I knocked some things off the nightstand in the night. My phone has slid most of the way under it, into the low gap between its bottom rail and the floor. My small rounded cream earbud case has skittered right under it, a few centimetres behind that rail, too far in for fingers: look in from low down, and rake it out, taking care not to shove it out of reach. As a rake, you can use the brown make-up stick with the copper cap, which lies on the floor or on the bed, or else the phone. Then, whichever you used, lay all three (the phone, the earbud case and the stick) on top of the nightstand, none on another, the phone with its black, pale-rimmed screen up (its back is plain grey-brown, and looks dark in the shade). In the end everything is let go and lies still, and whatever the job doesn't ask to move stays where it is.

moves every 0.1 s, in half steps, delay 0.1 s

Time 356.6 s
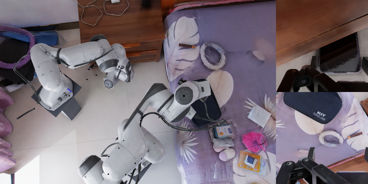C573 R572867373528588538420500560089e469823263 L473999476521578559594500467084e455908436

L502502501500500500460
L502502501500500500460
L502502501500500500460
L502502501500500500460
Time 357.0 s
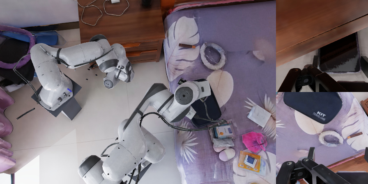C573 R572867373528588538420500560089e469823263 L473999476521578559594500467078e455908436

L502502501500500500460
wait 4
L507498495500486500490
L513496487497470500490
L518492481497458500490
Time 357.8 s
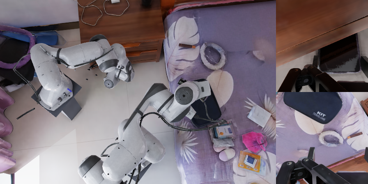C573 R572867373528588538420500560089e469823263 L473999476518578560596500472078e455908436

L523488478497452500490
L522486479497450500490
L517486485496448502490
L511486496496446502490
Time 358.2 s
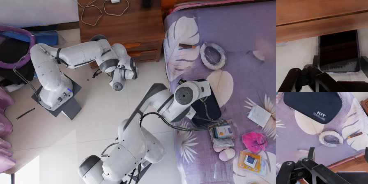C573 R572867373528588538420500560089e469823263 L477999472505579561600499493078e455908436

L506488505496446502490
L502488510497446503490
L500490510497446503490
L498492509497446503490
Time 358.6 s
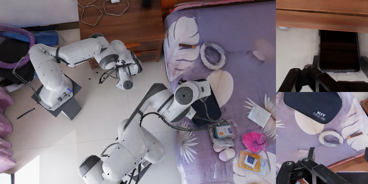C573 R572867373528588538420500560089e469823263 L479999472490581558598498520078e454908440

L498494506497446503490
L493498502497446503490
L488502498498446506490
L475506493499456507490e490520500
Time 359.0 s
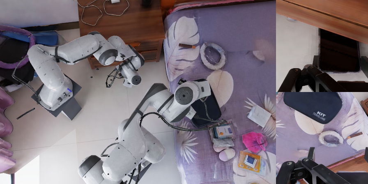C573 R572867373528588538420500560089e469823263 L481999474474583550587498549078e451908444

L463510488501464508490e496520492
L455512486505470509490
L450510488507474511490
L448508491508474509490
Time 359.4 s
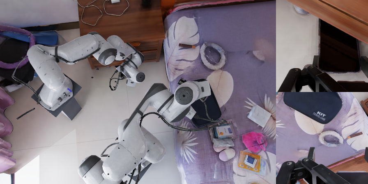C573 R572867373528588538420500560089e469823263 L477999472465583544579500562078e450910444

L448506491509472508490
L448504488509472508490
L449502487508472506490e508504484
L449500484508476506490
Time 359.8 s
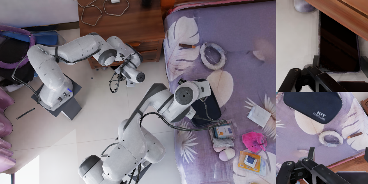C573 R572867373528588538420500560089e469823263 L473999470460582542573500569078e450911444

L450500482508480506490
L454498478506482505490
L458498476506482505490
L461496476506484505490
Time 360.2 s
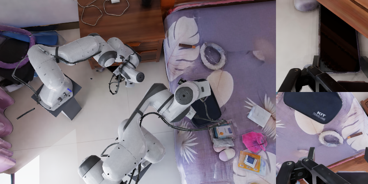C573 R572867373528588538420500560089e469823263 L468999469456581539567500575078e450911443

L467496481505488507490
L467496481505488507490
L464496481505488507490e512496482
L461496478506486508490e514496480
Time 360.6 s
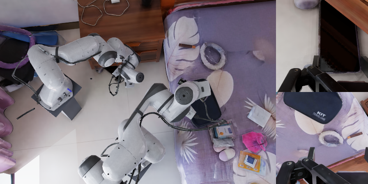C573 R572867373528588538420500560089e469823263 L466999467454580537563500577078e450911443

L462496480506488508490
L471494482506492508490
L476494485506494505490
L478492489506494505490
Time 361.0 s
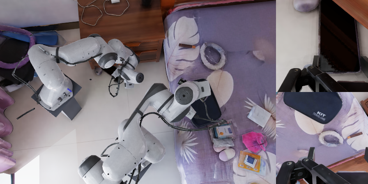C573 R572867373528588538420500560089e469823263 L464999465452580536561501579078e451911441

L478492492506494505490
L479492491506494505490
L479492491503494505490
L481492492503496505490
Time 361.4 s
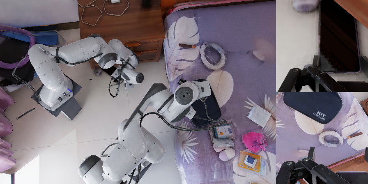C573 R572867373528588538420500560089e469823263 L463999465451579536560500580078e451912441

L485492496503498505490
L493492499
L497492500
L502494501
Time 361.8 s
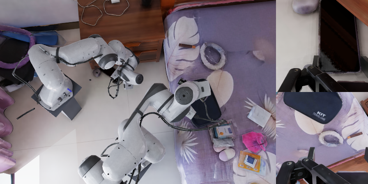C573 R572867373528588538420500560089e469823263 L461999464449578537559500581078e451912440

L503494503
L503496503
L502496501
hold
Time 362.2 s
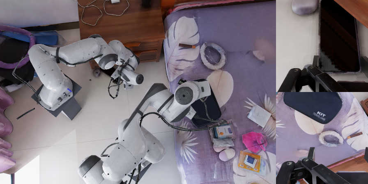C573 R572867373528588538420500560089e469823263 L461999464449577537558500581078e452911440

hold
hold
hold
hold
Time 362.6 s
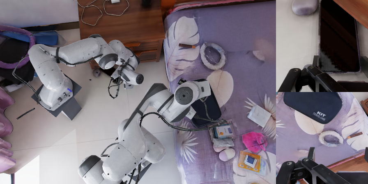C573 R572867373528588538420500560089e469823263 L461999464449577537559500581078e452911440

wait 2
L528498500495506493490
L555496499490512487490
L570492474490522487490
L573488451490532490490
L566488435492536494490
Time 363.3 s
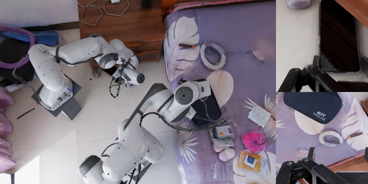C573 R572867373528588538420500560089e469823263 L467999463453581537561500579078e453909440

L562486421495540496490
L557482418497542497490e539474436
L556480416497542497490e537472432
L541484443498532499490
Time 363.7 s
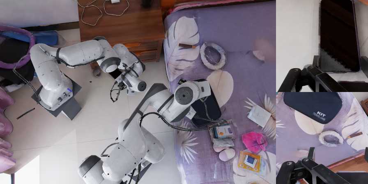C573 R572867373528588538420500560089e469823263 L477999449462582543575501566078e458905432

L538452451500536497490
L537420455500538497490
L530382463500540497490
L524352468501538498490
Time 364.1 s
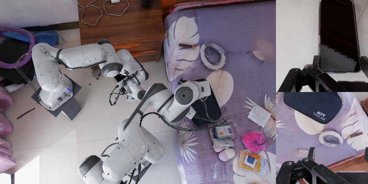C573 R572867373528588538420500560089e469823263 L482999441469582549585501552078e463896425

L517334473501536498490
L509326476501534498490
L503324477503532497490
L502326476503532497490
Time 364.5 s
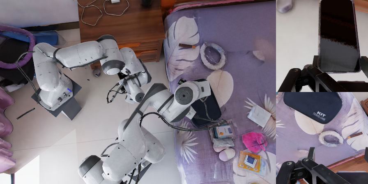C573 R572867373528588538420500560089e469823263 L485999437476581553592501539078e466878422

L502328476503534497490
L506328477500534497490
L511328480500536497490
L514326486501540498490
